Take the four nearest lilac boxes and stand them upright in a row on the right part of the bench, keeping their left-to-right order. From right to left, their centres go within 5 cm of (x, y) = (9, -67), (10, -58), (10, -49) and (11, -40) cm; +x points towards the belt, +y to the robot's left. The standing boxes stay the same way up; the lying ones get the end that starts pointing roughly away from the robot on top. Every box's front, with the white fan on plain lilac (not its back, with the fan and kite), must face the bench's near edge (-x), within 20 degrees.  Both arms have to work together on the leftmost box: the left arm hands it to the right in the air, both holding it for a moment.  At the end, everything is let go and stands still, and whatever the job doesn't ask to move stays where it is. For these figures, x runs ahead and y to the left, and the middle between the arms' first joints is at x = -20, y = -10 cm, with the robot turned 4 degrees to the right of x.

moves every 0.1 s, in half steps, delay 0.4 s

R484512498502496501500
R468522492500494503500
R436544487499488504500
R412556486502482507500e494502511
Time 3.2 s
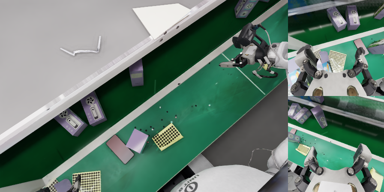C572 R579652346430557542551500586121e650653255 L424680225470558576592497539120e505666134

R395566488502478507500e490504525
R391572493501478506500
R385568500499476507500
R384564505501476508500
R385560513502478507500
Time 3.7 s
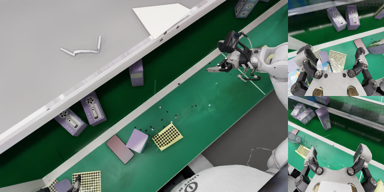C572 R565661344424554536543500590120e648654257 L424680225470558576592497539120e505666134

R382558516502478507500
R383552522502478507500
R385550523501480508500
R400538523501482508500
R415532520501486506500
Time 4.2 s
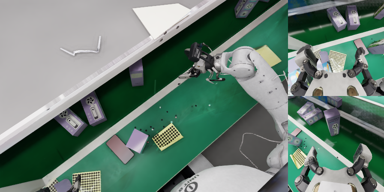C572 R537677345415548521524501597120e638658270 L424680225470558576592497539120e505666134

R441520520502490504500e453492540
R457512512500494503500e474484533
R485508509
R495502503
hold
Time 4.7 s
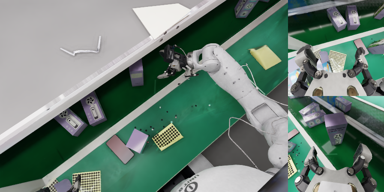C572 R513689350410543508509500600120e619663282 L424680225470558576592497539120e505666134

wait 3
R488508503
R475514503500502500500
R450522501500504503500
R435530502500506503500e456504511
R433530501e453500514
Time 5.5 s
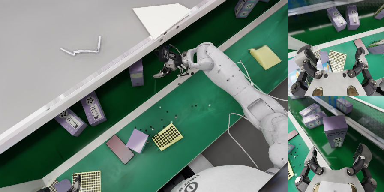C572 R509690351410543506507500600120e615661286 L424680225470558576592497539120e505666134

R442526502
R456516504500500500491
R470510502500500500491
R484504500499500502460
R493500499499500502460
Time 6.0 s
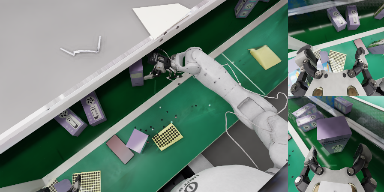C572 R497697352410542510510500599120e607663287 L424680225470558576592497539120e505666134

R497498498500500500460e505492509
R497500498500500500460e507490511
R498500499500498500460
R498500499500498500460
R498500499500500500460
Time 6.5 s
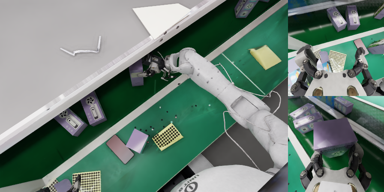C572 R492698353410542510511500599085e601662288 L424680225470558576592497539120e505666134

hold
R501480496500504500490
R505460494497508500490
R529428495499518502490
R552410498500526503490
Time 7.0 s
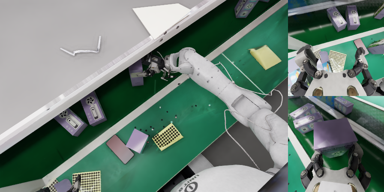C572 R492698353410542509510500599083e603662289 L424680225470558576592497539120e505666134

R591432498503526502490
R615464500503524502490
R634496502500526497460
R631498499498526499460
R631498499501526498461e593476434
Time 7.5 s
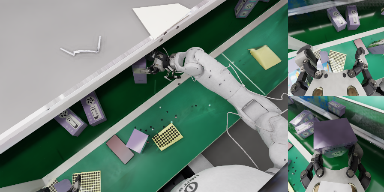C572 R499685353412542523526501597076e613662285 L424680225470558576592497539120e505666134

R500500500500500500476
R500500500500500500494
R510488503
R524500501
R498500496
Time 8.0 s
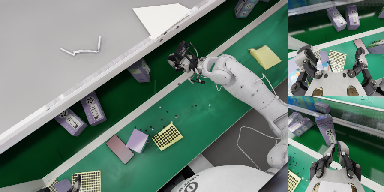C572 R527682354419542541545500589003e636658273 L424680225470558576592497539120e505666134

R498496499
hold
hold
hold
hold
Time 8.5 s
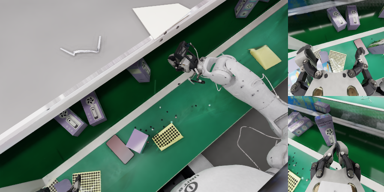C572 R528682354419542542546500589000e636658273 L424680225470558576592497539120e505666134

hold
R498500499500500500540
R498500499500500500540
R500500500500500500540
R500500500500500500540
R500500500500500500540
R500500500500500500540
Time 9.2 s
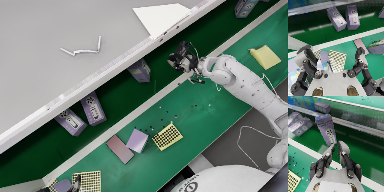C572 R528682354419542542546500589018e637657274 L424680225470558576592497539120e505666134

R500500500500500500540
R500500500500500500536
R500500500500500500522
R500500500500500500509
hold
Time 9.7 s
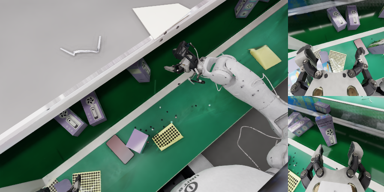C572 R528682354419542542546500589090e637657274 L424680225470558576592497539120e505666134

hold
hold
hold
hold
hold
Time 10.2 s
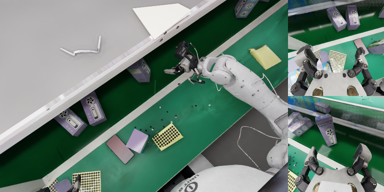C572 R528682354419542542546500589119e636657275 L424680225470558576592497539120e505666134

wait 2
R483504502498492496500
R468506502498484493500
R443508508496470486500
R426512510495458481500
R424504516495462483500
R429504515496468486500
R447502512496476489500
R463500509498484493500
R481500505500492497500
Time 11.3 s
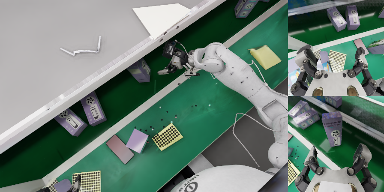C572 R516685354417553519523500597119e625656286 L424680225470558576592497539120e505666134

R494502501
hold
R500504500
hold
R501504498
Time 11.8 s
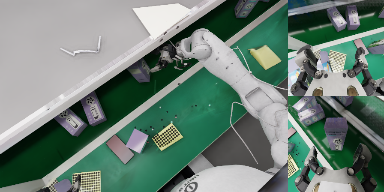C572 R506685356419558505507501600119e611654295 L424680225470558576592497539120e505666134

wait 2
R490512500
R477522500499500502500
R454534500
R443544501499502502500
R440542498
R446536503
R461522505499502502492
R473514502499500502492
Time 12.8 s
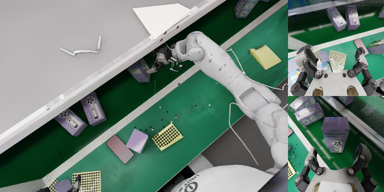C572 R501691356419558505507501600119e606655295 L424680225470558576592497539120e505666134

R488506503500500500460e495490509
R495500503500500500460e504490508
R501498506502502501460
R502502504500502500460
R503502502500502500460
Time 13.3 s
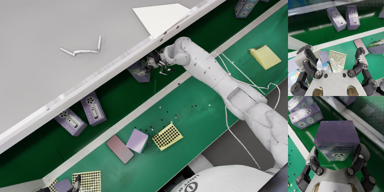C572 R491698356419558505507502600107e596656295 L424680225470558576592497539120e505666134

R503502502500502500460
R503502502500500500460
R503502502
hold
hold
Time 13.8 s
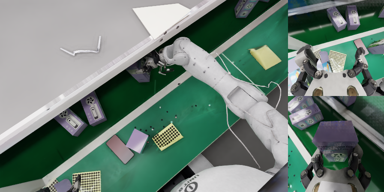C572 R490698356418557505507502600082e596655296 L424680225470558576592497539120e505666134

hold
R504482501500504500490
R507462501502508501490
R527428496504514508490
R543404491506518512490
R585430493508520512490
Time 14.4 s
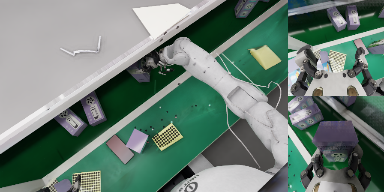C572 R490698356419558505508502600082e598655296 L424680225470558576592497539120e505666134

R610460490508520512490
R627488491505520509490
R626490490505520509490
R627492494504520508490
R626492493504518508490e597468429
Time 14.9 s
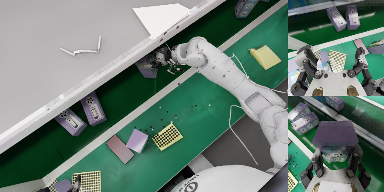C572 R504684357418553522525498597082e615656291 L424680225470558576592497539120e505666134

R627494494504520508490e583472421
R629494492505522509490
R630494494504522508490
R629494495504522508490
R631492496505522509490
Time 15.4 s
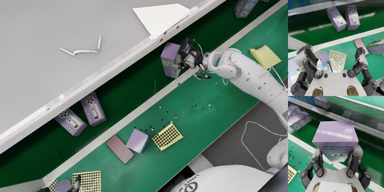C572 R537682357420545539543497590082e642650276 L424680225470558576592497539120e505666134

R631490496505522509490
R631490499505522509490
R630488501505522509490
R630500504504524511490
R627508504507526511490
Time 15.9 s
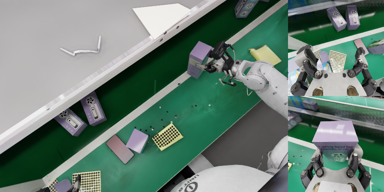C572 R570681357427538556560496580082e654647253 L424680225470558576592497539120e505666134

R596536507505524509490
R568558511505520509490
R533556510504514508490
R514546508502508507490
R501526506502504504490
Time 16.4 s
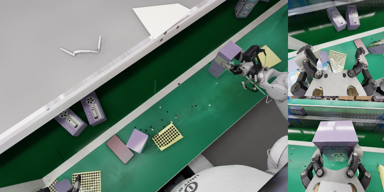C572 R601682358437530572575497567082e655648237 L424680225470558576592497539120e505666134

R500518503
R496502502
R496496502
R497494500
R497494500
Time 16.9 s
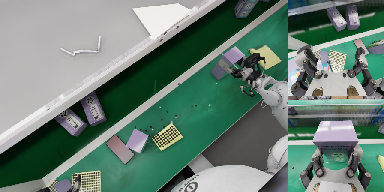C572 R609695360443528578580499559082e651652235 L424680225470558576592497539120e505666134

R497494500e492508497
R497494500
R497494500
R497496500
R497496500
R497496500
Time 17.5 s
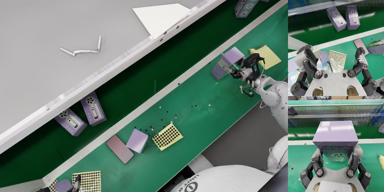C572 R608695360443527578581499559082e651653235 L424680225470558576592497539120e505666134

hold
hold
hold
hold
R500504500500500500514
R500506500500500500510
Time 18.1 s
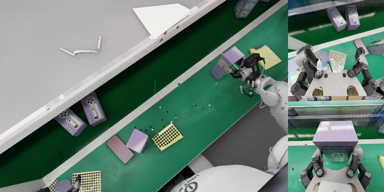C572 R608695360443527578581499559082e650654235 L424680225470558576592497539120e505666134

R501506498499500502508
R502508497
R515504481
R526498467
R525488433498496499528
R516480406500490500528
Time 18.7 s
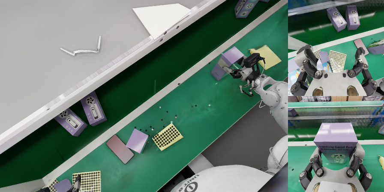C572 R608694360443526578580499559091e650654234 L424680225470558576592497539120e505666134

R472486396498482499519
R430492401497476498500
R402492404498472499500
R402498404497474500500
R402502404499478502500
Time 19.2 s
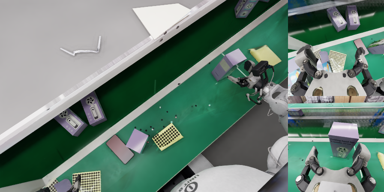C572 R610690346438525575577499564117e651649224 L424680225470558576592497539120e505666134

R399504405499480502500
R398508406498482503500
R398508409498482503500
R400508408498482503500
R400506408499482504500
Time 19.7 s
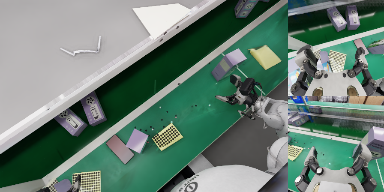C572 R587688323424525560561498579119e650644213 L424680225470558576592497539120e505666134

R397508408499482504500
R397508408498482503500
R397504408498482503500
R398504409499482504500
R397504408499482504500
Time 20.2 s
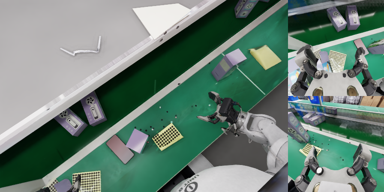C572 R561689301414523547548499588119e646643205 L424680225470558576592497539120e505666134

R396502410499482504500
R397502411499482504500
R399502412498482503500
R413506423498484503500
R427504434498488503500
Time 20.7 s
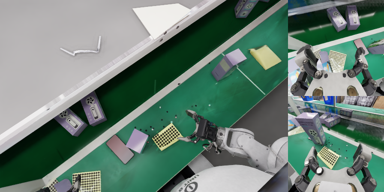C572 R536690278408521532533499594119e642646203 L424680225470558576592497539120e505666134

R450506453499492502500
R463504466499494502500
R482506484
R493506492
R501506496
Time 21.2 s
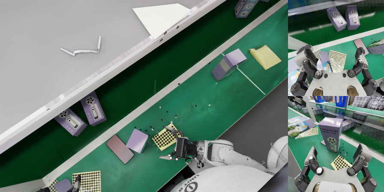C572 R514690260404518520520500598119e637652204 L424680225470558576592497539120e505666134

R501506496
R501506496
R501506496
R500504497
hold
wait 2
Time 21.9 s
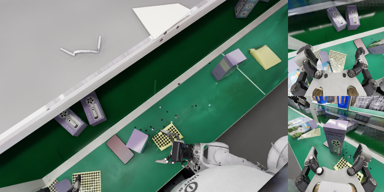C572 R511690257403518518518500598119e635654204 L424680225470558576592497539120e505666134

R486504502
R472508506498498499500
R447510512
R429510515500498500500
R428508514
R433504513
R451504510502498501492
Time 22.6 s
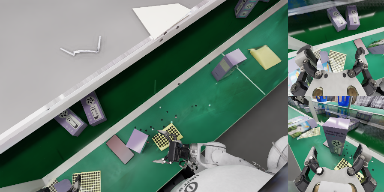C572 R507692258403520517518501598119e632657204 L424680225470558576592497539120e505666134

R467500507502498501492
R483500505502500501460
R493498502502500501460
R497498500500500500460
R498498503500500500460
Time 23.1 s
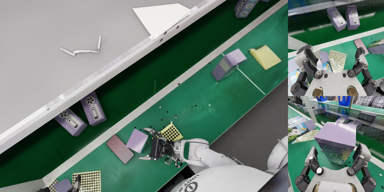C572 R493695260403520516517500599115e620666208 L424680225470558576592497539120e505666134

R499498502500500500460
R499498502500500500460
R499498502500500500460
hold
hold
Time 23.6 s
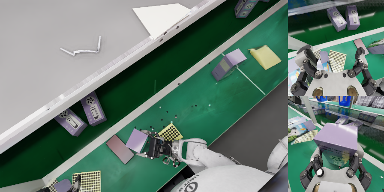C572 R492695260403520516517500599087e618667208 L424680225470558576592497539120e505666134

hold
R503480502500502500490
R508460506500504500490
R533436523500510503490
R553426539499514504490
R579452565500516503490
R593480579502516501490
R602498586501516498490 L501500518498500499484
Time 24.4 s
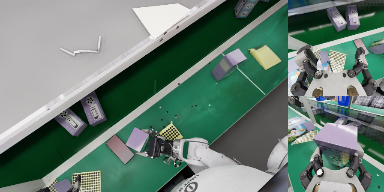C572 R493691262404521518519500598087e620666207 L424680225470558576592497539120e505666134

R601498585501514498490 L503500538498500496484
R601498585503514500490 L506500576496500492489
R601496585503514500490 L506504602495500491500
R601496585501514498490e539484518 L510504626495502491500
R600496587501514498490e535486520 L511508631493502489500
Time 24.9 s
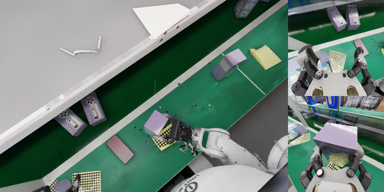C572 R514683280407520531532501595087e628660205 L424680227470558575592496539111e503667136

R600500587503514500490 L513512635494502488500
R600500587503516500490 L511518634494500488500e436504597
R601500585501516498490 L514526631493500487500e440494595
R601496585500514500490 L512532627492502488500
R600496590501514498490 L510538626493502487500
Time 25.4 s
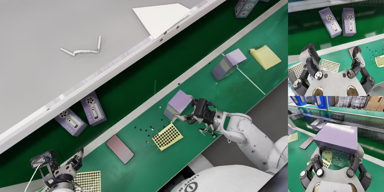C572 R538682301412519543544501590087e636656209 L425683252474566571591491541105e489672154

R600496590503514500490 L510540626493500487500
R597500587503514500490 L510544620492498488500
R595506586503516500490 L512544617492500488500
R576526571502514501490 L510542597493500489500
R559544554502512501490e507506533 L506536579495500491500
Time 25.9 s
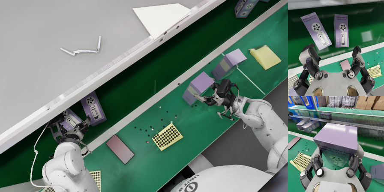C572 R563682323418519554555501583087e641656215 L427692284482573566589483543105e478670178

R534548532500508500490e506504525 L503528554495500493500
R516542515 L503518538
R503528505 L502508520
R500520503 L502502507
R499508502
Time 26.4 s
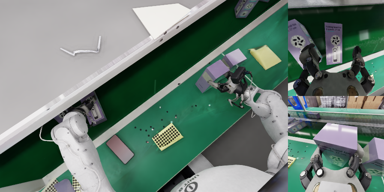C572 R583689340425519564565500576087e643658223 L429702308489578561587478545105e474663200

hold
hold
hold
R500502500500502500517
R500502500500502500517
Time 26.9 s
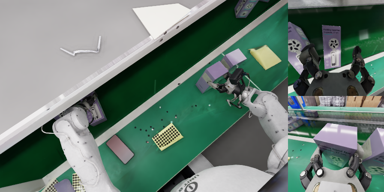C572 R584694341426518564565501576087e643659225 L429704311489579561586477545105e473660204

R500502500500500500515
hold
hold
hold
hold
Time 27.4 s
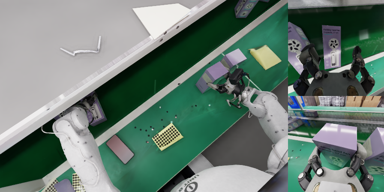C572 R584695341426519565566500575101e643659225 L429704311489579561587477545105e473660204

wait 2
R501500498 L500510500499498507500
L500518500502498517500
R512496484 L504536498502498530500
R525494471e520472475 L504546495505498539500
R547488448e527452453 L511564496503500528500
R562486432 L511576496499500514500
R539484416498502499516 L505566494
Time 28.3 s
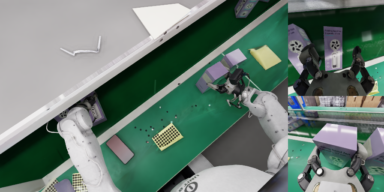C572 R584694341426518564565501576103e643658224 L428706312480576561587485546105e475661202

R511484409498502496516 L505548497
R456482417498500499511e489454430 L501524498500500500460
R418486430e480470441 L501508498500500500460
R406488438 L503504500501502498460
R421488448 L504504498498502499460
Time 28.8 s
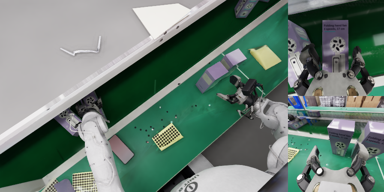C572 R592691325426518564565500576113e646649212 L429720311467571562588501547105e479665199

R449492465 L504504498498500499460
R464494474 L502504497498500499460
R484498488 L501504498
R494498495 L501504498
L501504498
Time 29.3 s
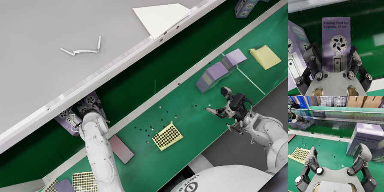C572 R575688310426519564565500576119e641643200 L429721311466570563588501547087e479665199

L501504498
L501504498
L501504498
L501504498
L501504498
R486498502492500504500 L504484498
R470498502485498506500 L504466498500502500490
R437492506471496510500 L520430501503508515490
R414490508462494513500 L536404503506514528490
R393480509458490518500 L563420501509520540490
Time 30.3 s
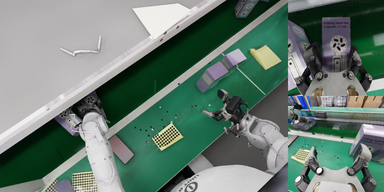C572 R572687308426520564566502575119e640644198 L429721311467571562588501547087e479665199

R389482511454490520500 L571448495507524549490
R386482512452490518500 L583470489506526551490
R386482512454490517500 L581468491506528551490
R386480512455490518500 L581466491506528551490
R389484514452492518500 L580466492506526551490
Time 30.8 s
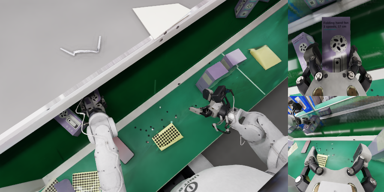C572 R554688309421532553562534571119e639652207 L438706310459562567591520537087e482669191

R388484516452492518500 L582466493507526549490
R388484516452492518500 L580466492507528549490
R391484515454492517500 L579466491507526549490
R392486517454492517500 L579466491507526549490
R408486513460494515500 L569470493505522542490
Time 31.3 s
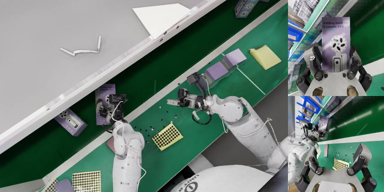C572 R527686310413540530550571550119e629669229 L457699307453538579579559519087e483672178

R422488512467496512500 L556474494505518535490
R444492509477498510500 L538478497504514524490
R463494509484498508500 L527482498504510518490
R483498505492498504500 L512484502503504510490
R493498502 L503490502
